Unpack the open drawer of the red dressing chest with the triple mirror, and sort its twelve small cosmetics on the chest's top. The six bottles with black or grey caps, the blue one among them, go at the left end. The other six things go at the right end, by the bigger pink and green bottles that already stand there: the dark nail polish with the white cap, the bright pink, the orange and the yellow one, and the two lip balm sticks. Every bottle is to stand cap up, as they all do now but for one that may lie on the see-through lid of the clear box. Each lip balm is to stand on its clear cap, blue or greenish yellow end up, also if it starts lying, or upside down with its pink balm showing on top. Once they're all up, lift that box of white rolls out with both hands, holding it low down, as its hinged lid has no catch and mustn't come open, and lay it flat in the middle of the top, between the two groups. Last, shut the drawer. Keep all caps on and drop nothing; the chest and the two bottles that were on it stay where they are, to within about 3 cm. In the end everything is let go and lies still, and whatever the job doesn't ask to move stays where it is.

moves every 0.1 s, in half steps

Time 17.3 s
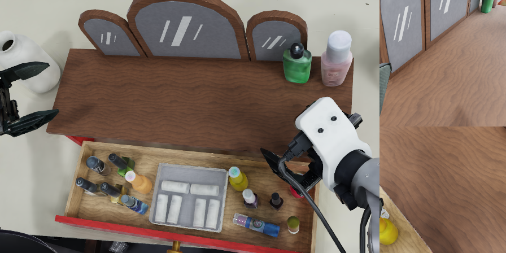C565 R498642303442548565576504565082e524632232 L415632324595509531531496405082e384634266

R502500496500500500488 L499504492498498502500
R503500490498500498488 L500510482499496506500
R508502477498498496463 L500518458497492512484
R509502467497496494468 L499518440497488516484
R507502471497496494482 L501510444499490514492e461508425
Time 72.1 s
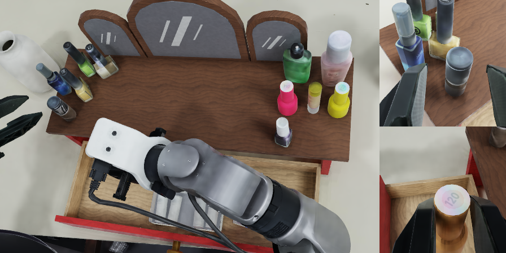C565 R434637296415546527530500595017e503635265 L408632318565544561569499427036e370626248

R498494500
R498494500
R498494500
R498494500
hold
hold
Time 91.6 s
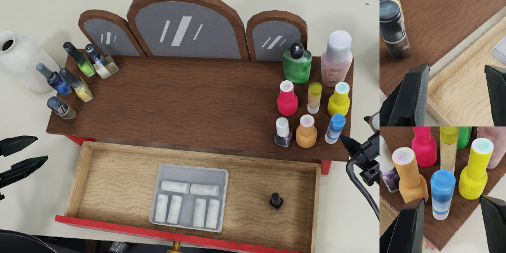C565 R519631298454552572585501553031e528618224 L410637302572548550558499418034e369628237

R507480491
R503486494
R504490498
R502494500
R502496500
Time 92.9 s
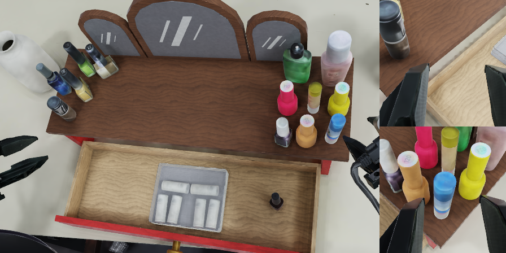C565 R519629297454551572584500554031e529617223 L410637302572548550557499418034e369627237

L520504494498504504500
L547508488497512508500
L571512482497518508500
L570514480495518509500
L570518478493518509500
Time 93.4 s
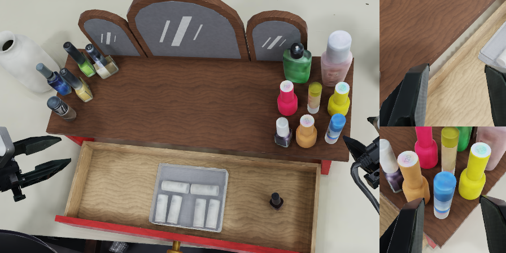C565 R519629297454552572584500554031e529617223 L420638301573552545551503414034e369626241

L574520475491518511500
L580522475491520511500
L582526470489520513500
L582528470489520513500
L577532469487520513500
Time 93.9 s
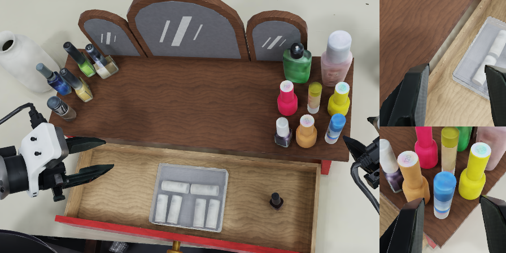C565 R519629297454552572584500554031e529617223 L439640297573560533536507407034e373625256

L577534469487520515500
L577532469487520515500
L574532469488520517500
L570532474488520517500
L572530475490520519500e566484560
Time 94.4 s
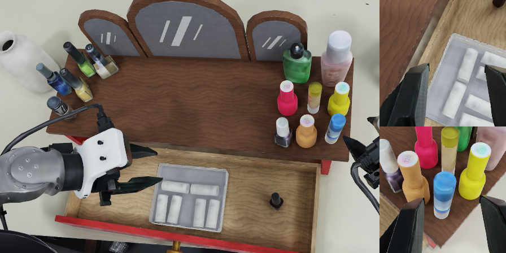C565 R519629297454552572584500554031e529617223 L456644293571568519521506402034e387626273

L572526477491520517500e565476552
L574526475491520517495
L578524473491520515495
L574522477493518515500
L571520482495518516500e575468527
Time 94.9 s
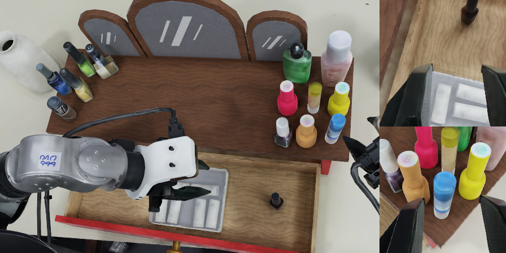C565 R519629297454552572584500554031e529617223 L472648287566575505506502400030e402623282

L569518488497516514500e570460520
L563514490497514512500
L551514489497512508500
L542508494499510506500
L536504495500508504500
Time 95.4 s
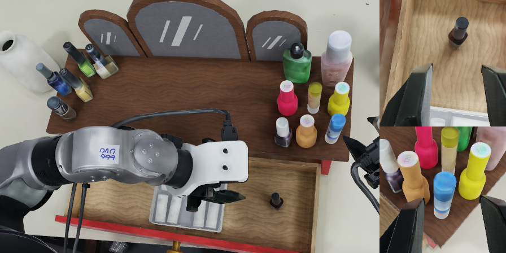C565 R519629297454552572584500554031e529617223 L485651285558581497495500400030e416616285

L534500495500508504500
L528498495502508502500
L524498496502506502500
L518496496
L518496496502504500500
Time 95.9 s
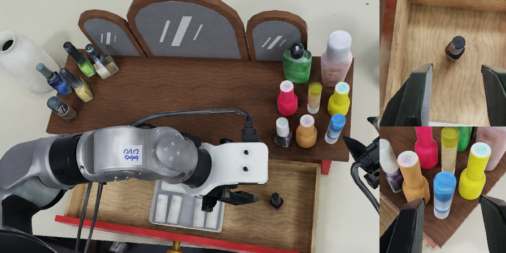C565 R519629297454552572584500554031e529617223 L489652284556583495492499400030e421615285

L520496496502506500500
L524496494502506502500
L520496496
L514496497
L510494497
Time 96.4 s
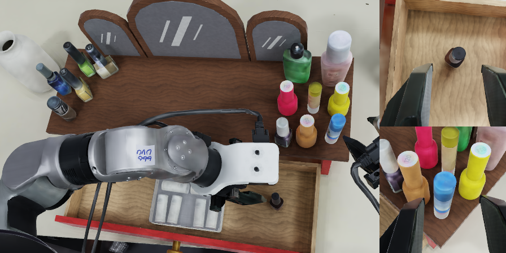C565 R519629297454552572584500554031e529617223 L491653284555584494491499400030e424614284

L508492495
L508492495
L508492495
L508492495
L506494497
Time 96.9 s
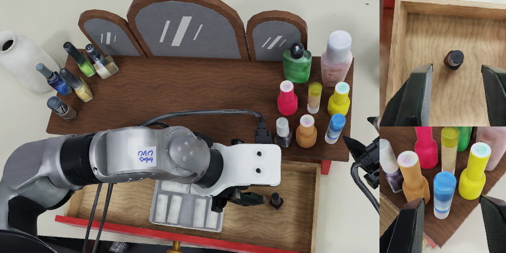C565 R519629297454552572584500554031e529617223 L492652284555583494490499401030e425613284

L504496498
hold
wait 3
L504512500
L510524501
L514552503500502500494
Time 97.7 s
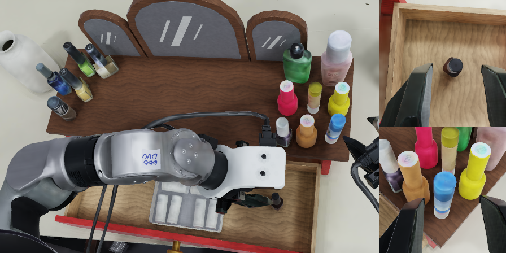C565 R519629297454552572584500554031e529617223 L494654283556583494488500401028e426614284

L514574505498500502494
L511562505
L507542505
L500528504
L500520500500500500476
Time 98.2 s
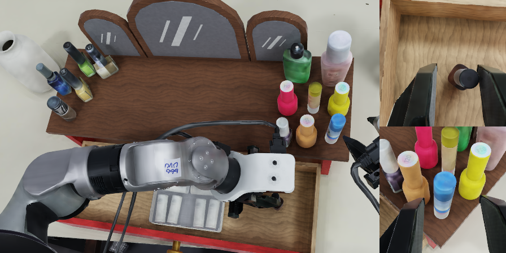C565 R519629297454552572584500554031e529617223 L496663284555583494489500401024e427619282

L498512498500500500476
L498508498500500500487
L496508498500500502487
L496508496498500502487
L496486496
L496464498
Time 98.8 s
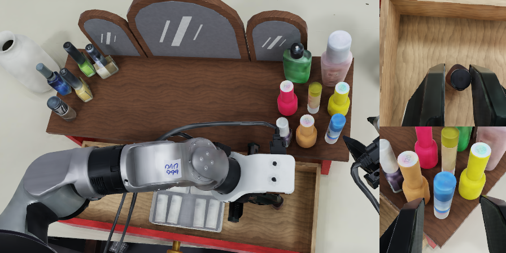C565 R519629297454552572584500554031e529617223 L496663284555583494488500401014e427618282

L498426498
L502396496
L499376494
L497368492
L497412494
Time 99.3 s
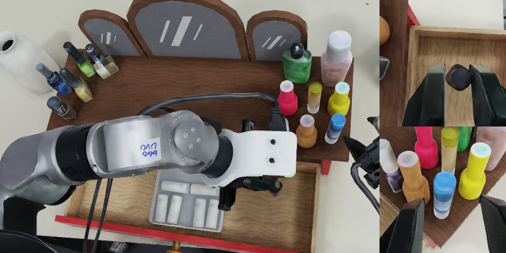C565 R519629297454552572584500554031e529617223 L496640284555583495488503401014e429605283

L496462496494498501490
L496494498
L498496500
L498494500
L498496500
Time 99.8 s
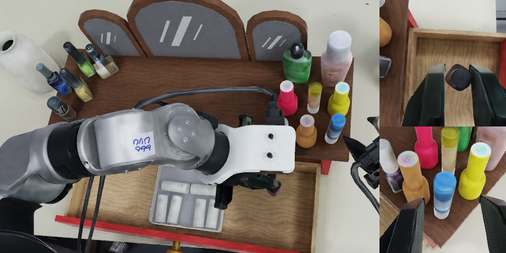C565 R519629297454552572584500554031e529617223 L496637284555583494488501401014e430602282

hold
hold
hold
hold
R490500497500496498500 L490498503500496498490
R479500494497492494500 L480498506499494494490
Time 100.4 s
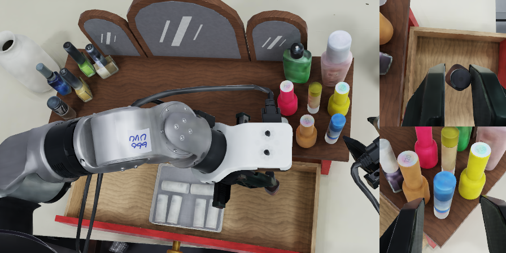C565 R519629297454552572584500554031e529617223 L495637284555583494489500401014e429602283

R463506489495484490507 L463498509499490492490
R448510485493476489507 L453500508499488490490
R440522481491470487506 L441496509499484486490
R434534478489468487500 L435494510499482484490e414524506
R436546478489466485500 L431492510498482482490e405518499
